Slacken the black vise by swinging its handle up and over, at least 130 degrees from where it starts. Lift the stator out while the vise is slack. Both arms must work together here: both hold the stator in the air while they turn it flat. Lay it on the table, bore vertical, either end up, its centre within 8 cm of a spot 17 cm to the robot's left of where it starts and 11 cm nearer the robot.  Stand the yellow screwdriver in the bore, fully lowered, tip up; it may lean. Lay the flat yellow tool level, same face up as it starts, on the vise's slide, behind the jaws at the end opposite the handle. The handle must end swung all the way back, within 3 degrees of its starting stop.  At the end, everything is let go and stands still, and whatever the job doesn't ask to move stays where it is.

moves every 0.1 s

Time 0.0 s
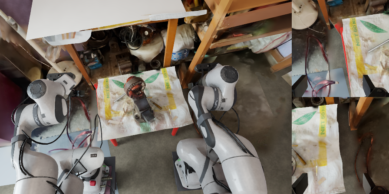C560 R573718391498590544600499507088e568667241 L397716378497589546600501505087e421668230

L507514502490505500460
L513529503480510500460
L519540506476519501460
L523542512475526502460
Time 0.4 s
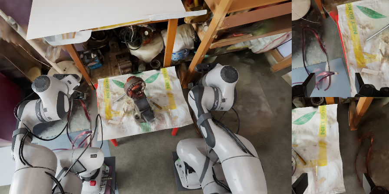C560 R573718391498590544600499507088e568667241 L400725377500594533600501495061e418662236

L524542515478532503460
L523542515481535503466
L521542514485537503476
L519541513488538504485
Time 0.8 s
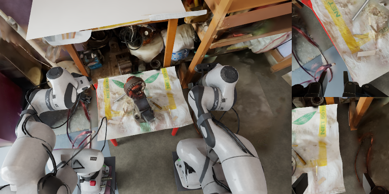C560 R573718391498590544600499507088e568667241 L407740379505599514593501462026e411650252

L519541514492539504494
L519541515494539504500
L520542515495540503500
L520543515496540503500
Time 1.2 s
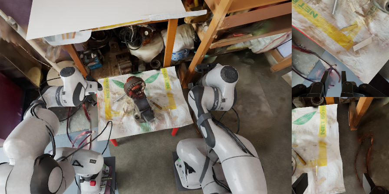C560 R573718391498590544600499507088e568667241 L413753381505600505571500430023e407645265

L520545514497540503500
L520546514498540503500
L520547512499540503500
L520547511499540503500
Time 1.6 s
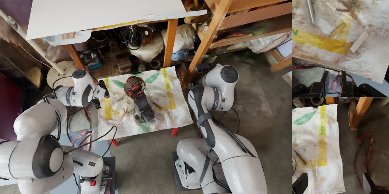C560 R573718391498590544600499507088e568667241 L419766385503600501539500408023e406641280

L520547511500540503500
L520547511500540502500
L519547511500540502500
L519546511500540502500
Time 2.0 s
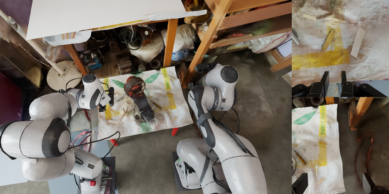C560 R573718391498590544600499507088e568667241 L426780387501600500500500400023e410640294

L517542511500540501500
L516538511500540500500
L514531512500534500500
L512525513500528500500
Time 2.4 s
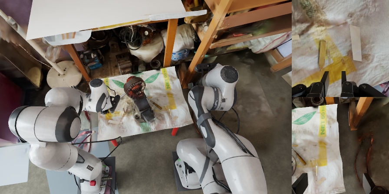C560 R573718391498590544600499507088e568667241 L430791388500600500463500407023e415642306

L508515512500518500500
L506507510500510500500
L504502509501505499500
L504499507
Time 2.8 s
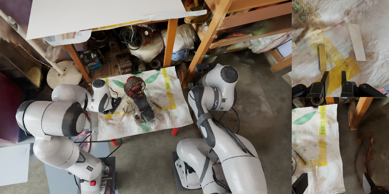C560 R573718391498590544600499507088e568667241 L431794389499600499453499411023e418643311

L503498506
L503498505
L502498504
L502499503
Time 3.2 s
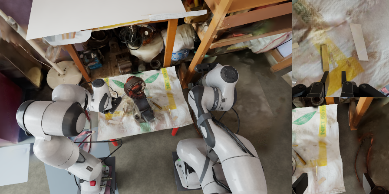C560 R573718391498590544600499507088e568667241 L431794390500600500452500412023e418643311

L501500502
hold
hold
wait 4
L515508496500498500500
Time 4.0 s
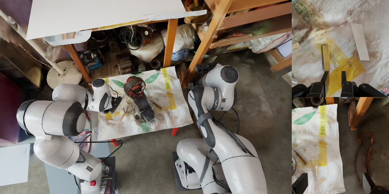C560 R573718391498590544600499507088e568667241 L432794391501600500452500412023e418643312

L531516492500496500500
L533526494499496501500
L530533498499496501500
L521532503499497501500
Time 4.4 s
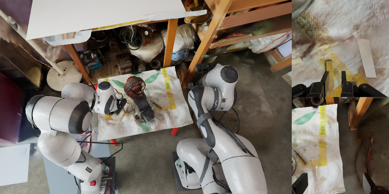C560 R573718391498590544600499507088e568667241 L440800389501600500453501412023e423645317

L515529507499497501500
L510522506
L507516504
L504511502
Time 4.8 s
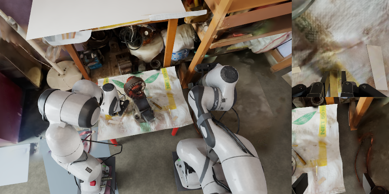C560 R573718391497590544600499507088e568667241 L442807391500600499455499411023e428648324

L503508501
L503505500
L503504500
L502504499500500499476
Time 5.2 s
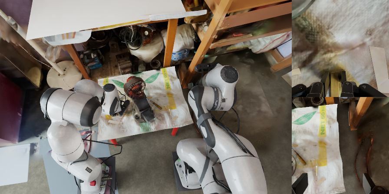C560 R573718391497590544600499507088e568667241 L443808391500600500455500411021e429649325

L501503499500500500476
L501503499500500500479
L500503497499500500487
L500503497499500500487
L500503497499500500487
L500503497
L500503497
L500503497
L500503497
L500501497
L500499497
L494485493
L488470490
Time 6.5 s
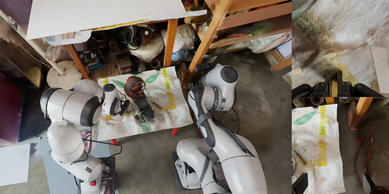C560 R573718391497590544600499507088e568667241 L443807392500600500455500411012e428649324

L495462476
L505457462
L526461444
L543466432
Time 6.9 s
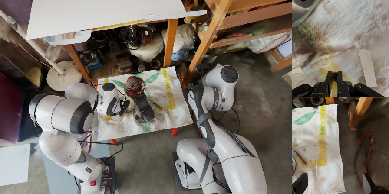C560 R573718391497590544600499507088e568667241 L446799385500600500454499411012e424644315

L556470434
L561472440
L564472453
L565472463
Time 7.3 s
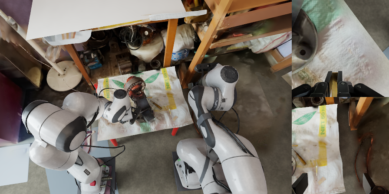C560 R573718391497590544600499507088e568667241 L466793370501600499453500412012e422641304

L566473471
L568473477500497501490
L569473486500497501490
L569474492500497501490
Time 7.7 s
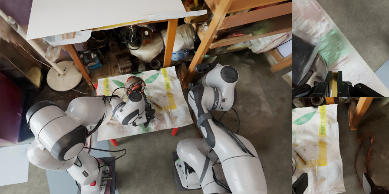C560 R573718391497590544600499507088e568667241 L487785364502600501453502412012e425641301

L566478510499497502490
L564482526498497502490
L548497529498497502490
L534512526498496503490
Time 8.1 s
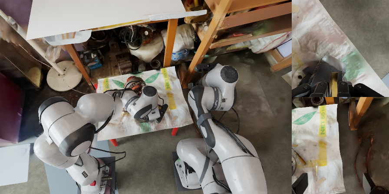C560 R573718391497590544600499507088e568667241 L505780370503600501453502412012e431643306

L517521515498497503490
L507521507499497503490
L502516504500498503490
L501510503501498502490
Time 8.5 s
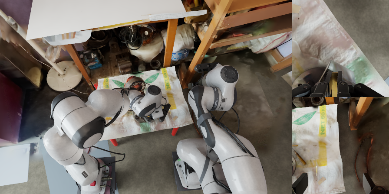C560 R573718391497590544600499507088e568667241 L508787372501600498453499412012e437646312

L500506503502498501490
L500505503502498501490
L500504503502498501490
L499503502
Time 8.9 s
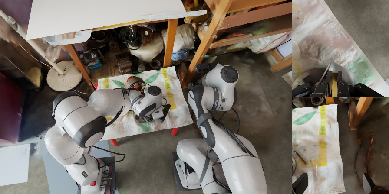C560 R573718391497590544600499507088e568667241 L508788372501600498454499411012e438647313

L499503502
L499503502
L499503502
L499503502
L499503502
L499502502
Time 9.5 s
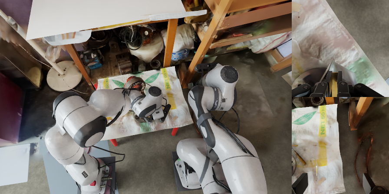C560 R573718391497590544600499507088e568667241 L509788372500600500455500411012e438647313

L499502501
L499501501
L499501501
L499501501
L499501501
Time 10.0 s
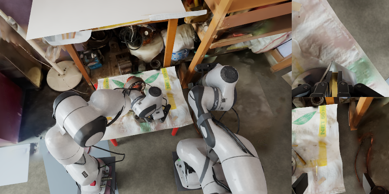C560 R573718391497590544600499507088e568667241 L509788372500600500455500411012e438647313

L499501501
hold
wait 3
L499500500500500500514
L499499500500500500514
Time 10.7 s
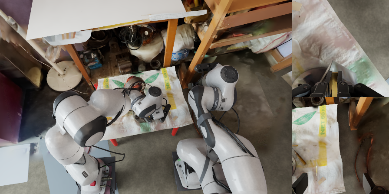C560 R573718391497590544600499507088e568667241 L509788372500600500455500411016e438647313

L499496500500500500513
L500500500500500500506
L500500500
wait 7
L500494499
L500488500
L499471498500500500506
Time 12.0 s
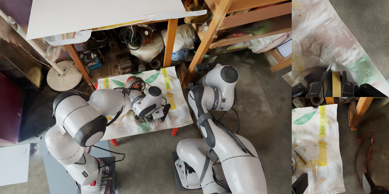C560 R573718391497590544600499507088e568667241 L508788373500600500455500410026e438647313

L498454496500500500506
L491433482500494500500
L483417469499487500500
L475409458498482499500
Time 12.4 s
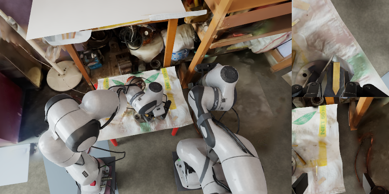C560 R573718391497590544600499507088e568667241 L507775372499600500462499408031e432644307

L469408451497479499500
L461418456496478498500
L455429463495478498500
R482521505499494499460 L448446481493478497500
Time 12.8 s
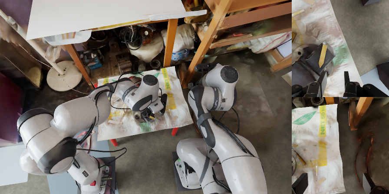C560 R572718391497590544600499508087e569666242 L498753364498600497483496402031e418640292

R464543509497489499460 L443459496492479496500
R445554515496484498460 L438474514489479494500
R433556519495481498460 L436484525487480493500
R427549521495481498461 L437490532485483492500
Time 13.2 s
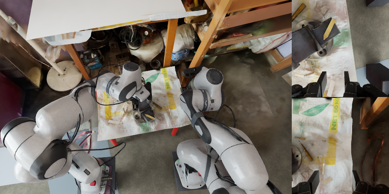C560 R558732393493592540597498522052e574660249 L478747372502599489506489401031e411640288

R425542523495481499471 L439492535484485490500
R428543523495481499481 L448495539483488489500
R433546523495481499490 L455500543482490488500
R443556522495481498500 L465511546481492487500
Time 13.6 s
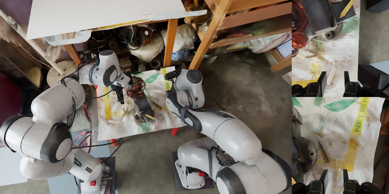C560 R537745398488593534591497541027e577649267 L458749385513596476521473406031e412641296

R452564521494481498500 L473521549481493486500
R462575518494481498500 L482534552481494485500
R469583517494480498500 L489543554481496485500
R475587516494481498500 L493549556481497484500
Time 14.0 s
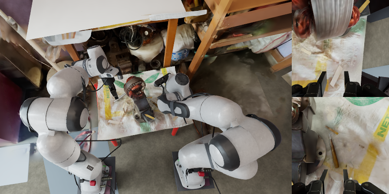C560 R525766400483595526581499558027e571641292 L447761399527588461526454415031e419646319

R479588516495481498500 L495551558481499484500
R485578516496484498500 L495551561481500483500
R491568516497486497500 L494550563482500482500
R496544516499491497500 L496548563483501481500
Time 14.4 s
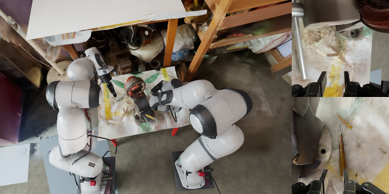C560 R520789400480597517571502570027e560642316 L441781414540575447524436427031e423666348

R498523516501495497500 L497546562483502481500
R499507514502497499500 L506535545486503482500
R500499510 L515524532490503484500
R500496507 L519504523496504488500
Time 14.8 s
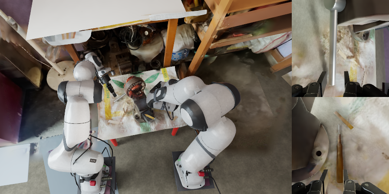C560 R520793403481597516569501572027e554644323 L438798422550559436515422440031e416692367

R501496505 L519489516499504492500
R500497504 L517478513501503494500
R500498502 L514473512502502495500
L512473510502501496500
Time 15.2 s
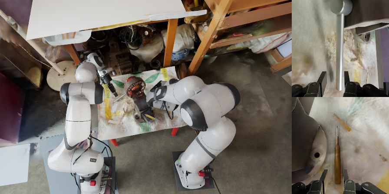C560 R520793404481597517569500573027e554644323 L440800424550557434512421440031e416699369

L512475507501501496500
L510480505501500497500
L507487502
L504492500
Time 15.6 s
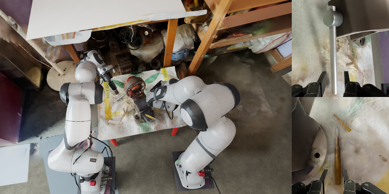C560 R520793404481597517569500573027e554644323 L442795426551556435509421439031e416699369

L502496498
L501498497
L501500497
L501501497
L500501497
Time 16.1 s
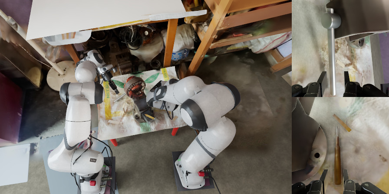C560 R520793404481597517569500573027e554644323 L443794426551556435509421439031e416698369

L500501497
L499500499
hold
hold
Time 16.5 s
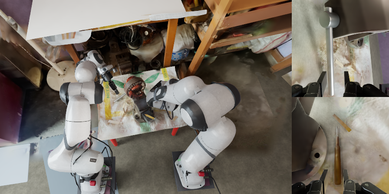C560 R520793404481597517569500573027e554644323 L443794426551555434509421440031e416697369

hold
L499502501
L499502501
L500502501
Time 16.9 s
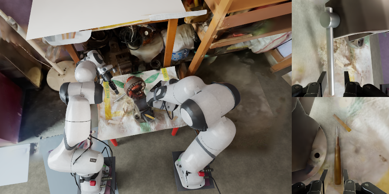C560 R520793404481597518569500573027e554644323 L443794426551556435509421439031e416697369

hold
hold
hold
R500518499 L505509493
R500537500 L510518486
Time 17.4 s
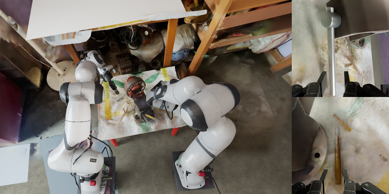C560 R520793403479596518569501572027e553644324 L443795425551556435510421439031e416697369

R499544501 L514521481
R498547504499498497500 L516520478
R497538508499498497500 L514513481
R497527511 L511507484501500497500
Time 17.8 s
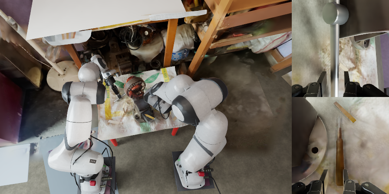C560 R521803401480596517568501573027e547648330 L447802420550556435512421440031e419695368

R496517511 L506501490502500497500
R496511510 L503498493502500497500
R496508508500500500472 L502491494501498497500
R496507506500500500472 L503486493499495498500
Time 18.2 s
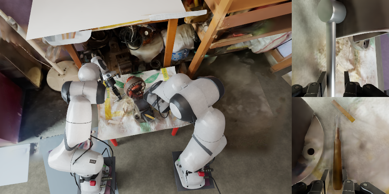C560 R521805402481597517568501573020e545649333 L448802418551556435512421440031e420693367

R496507506500500499475 L502479495497490499500
R496508505500500499484 L501472496494485500500
R498500505500500499485 L501461496488478503500
R501493504499500499485 L501453496483474504500
